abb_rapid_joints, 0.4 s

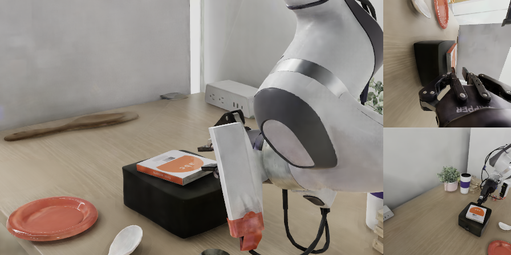R joints -15 46 -1 -97 69 96 -56, 619 69 108, 3 95 -32, 0 32 95, 26. Camera 103 -537 426, 59 74 -32, 78 -62 0
MoveAbsJ [-15.1,45.5,-1.1,-97.2,68.6,96.3,-55.5], vmax, fine, tool0;
g_MoveTo 26.0;

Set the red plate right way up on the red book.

MoveAbsJ [-11.4,31.9,-5.2,-102.4,59.2,100.9,-47.1], vmax, fine, tool0;
